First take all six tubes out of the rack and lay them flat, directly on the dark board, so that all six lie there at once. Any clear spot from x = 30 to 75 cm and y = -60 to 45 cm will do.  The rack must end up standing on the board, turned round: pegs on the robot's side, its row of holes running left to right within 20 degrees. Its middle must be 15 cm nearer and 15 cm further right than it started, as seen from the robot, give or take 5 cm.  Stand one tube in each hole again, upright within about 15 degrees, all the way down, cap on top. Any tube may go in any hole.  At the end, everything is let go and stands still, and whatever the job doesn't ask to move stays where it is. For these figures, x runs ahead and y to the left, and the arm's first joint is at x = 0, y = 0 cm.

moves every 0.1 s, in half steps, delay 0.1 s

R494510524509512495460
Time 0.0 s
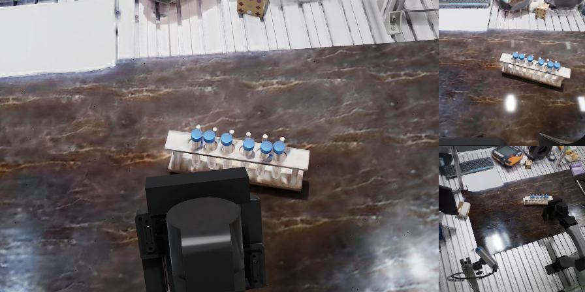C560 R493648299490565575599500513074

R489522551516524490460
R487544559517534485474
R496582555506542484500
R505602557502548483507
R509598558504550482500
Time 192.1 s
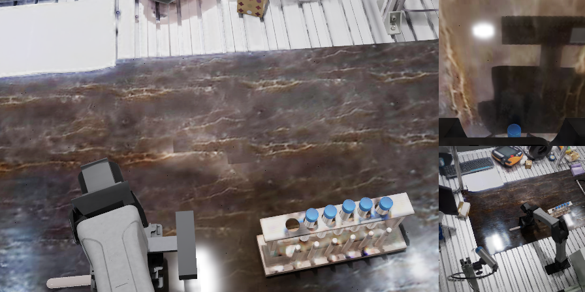C560 R455699307498600502509502400042

R505512497
R503504497
R503502497
R503504497
R503504497
R503502497
R503504497
R503504497
R503504497
R503502497
R503502497
R501504498
R501502498
R501502498499500498460
R501502498499500498460
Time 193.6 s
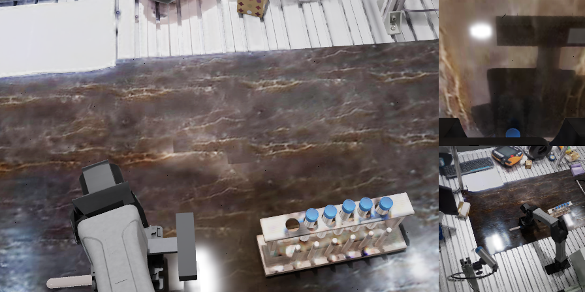C560 R455701307498600500509500400034

R501502498499500498473
R503502497499500498485
R504502499499500498485
R503502497499500498485
R501478504506500500490
R501454510513502503490
R511434511522494496490
R520412513528488488490
R539402521538482479490
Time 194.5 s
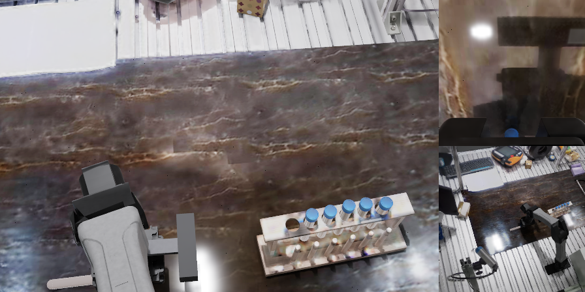C560 R455700306499600501509501400015

R554404523542476472490
R566412522541472466490
R574420522540472462490
R578424522539474461490
R582422521539476459490
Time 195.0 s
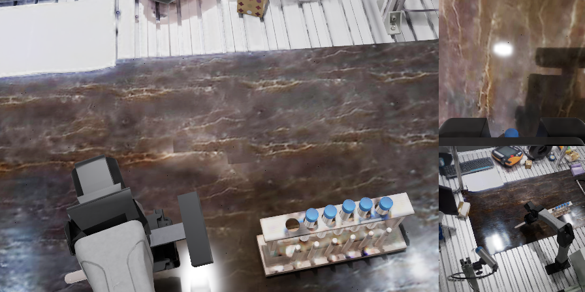C560 R465687309514596523525519405015

R587418522537478459490
R591418523536480457490
R593420523536480455490
R594422518535482451490
R595424514532484450490
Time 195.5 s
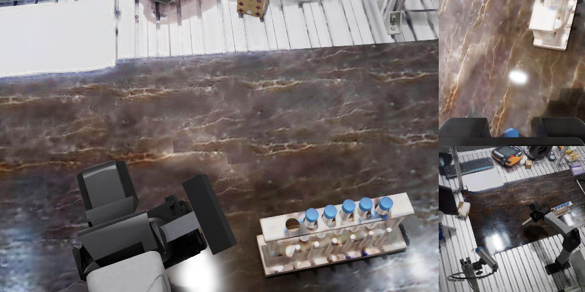C560 R477678312528586543541529414015

R596424512530486449490
R598424511528488449490
R600426509525490448490
R601428506523492448490
R602430502521494447490
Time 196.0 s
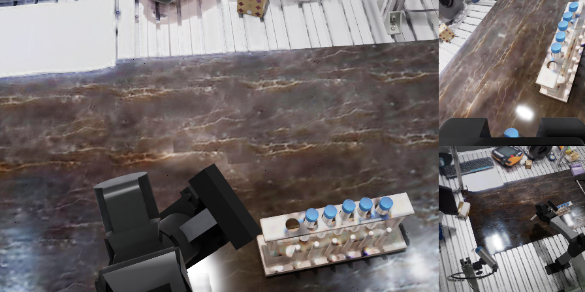C560 R491669316544565562558533425015

R601432498519496445490
R600434496516496444490
R598438495512498445490
R597442491510500445490
R591446490507502450490
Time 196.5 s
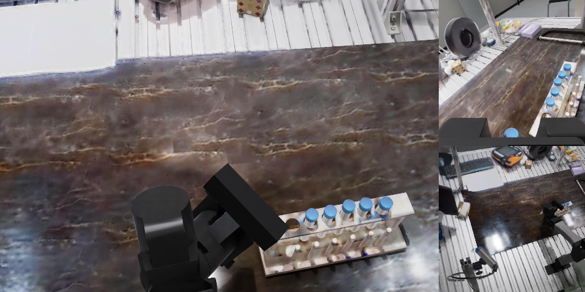C560 R509659321557535574570527434015

R582452488504502453490
R565456489502502462490
R555464487501502467490
R547464490504502470490
R543468491505502472490
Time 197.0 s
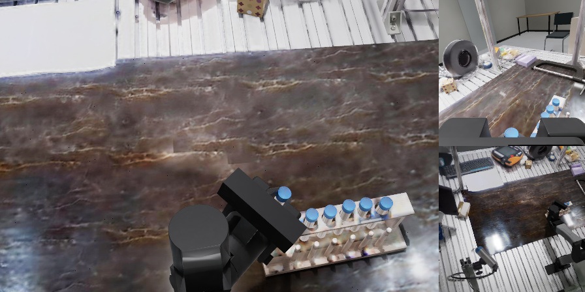C560 R521655322563516576574515435015

R533474491503502479490
R523486492499502482490
R515494494502502485490
R514502496503502487490
R514512496498502486490
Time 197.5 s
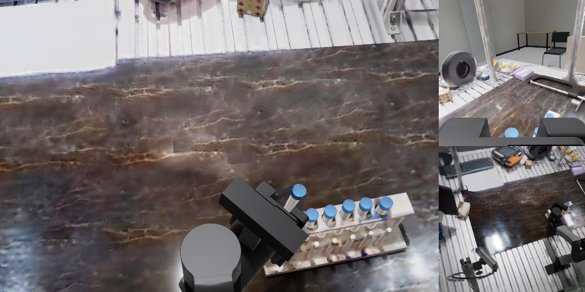C560 R525652321565505576575510435015

R514516496496502486490
R512508497497504490490
R512500497498504492490
R510494497
R510492497
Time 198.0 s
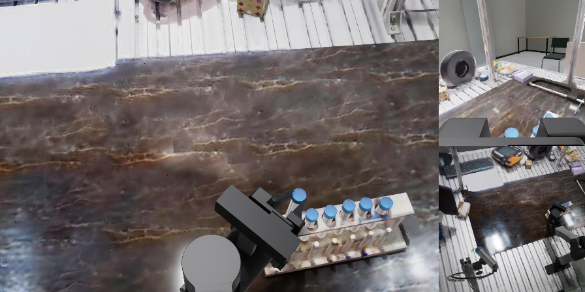C560 R526655321565502576576506435015

R510494497
R510494497
R510494497
R508496498
R506496498
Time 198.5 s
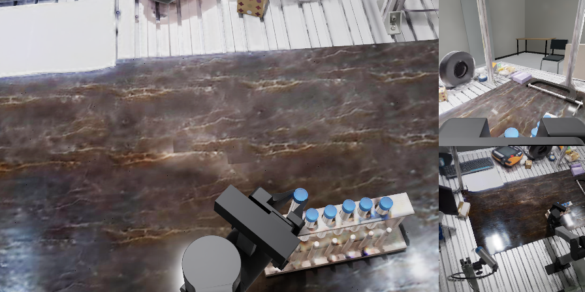C560 R527655321565501576575505435015

R504496499
hold
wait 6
R499510502496500501490
R497522505494500500490
R496530507492500500490
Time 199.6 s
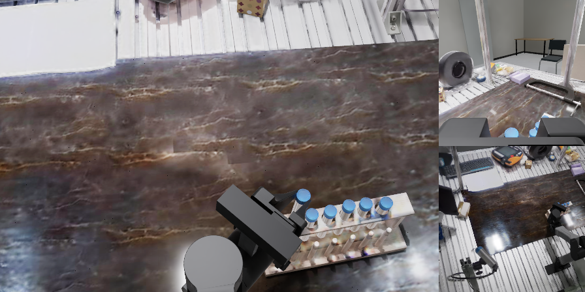C560 R527655321566501575575504434015

R496536509490498501490
R496532507490498501490
R496528507492498500490
R497538503498498501490
R498548501502498501490
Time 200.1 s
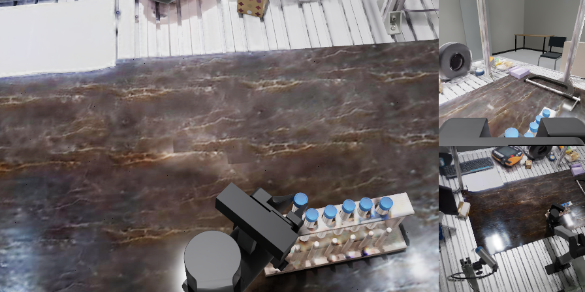C560 R527660322566504575575501434015

R497560497
R497566497
R498556499
R496540499
R496532499
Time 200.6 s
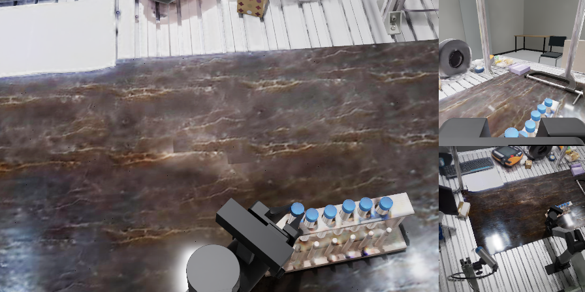C560 R527669322566503575575502434015

R496528499
R496530499
R498532499
R498532499
R496528499
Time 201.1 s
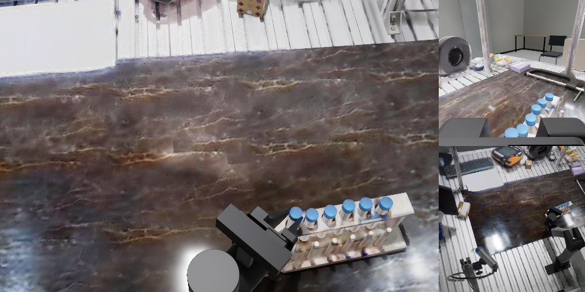C560 R527672322566503575575502434015

R496522499
R496516499
R496512499
R496512499
R496512499
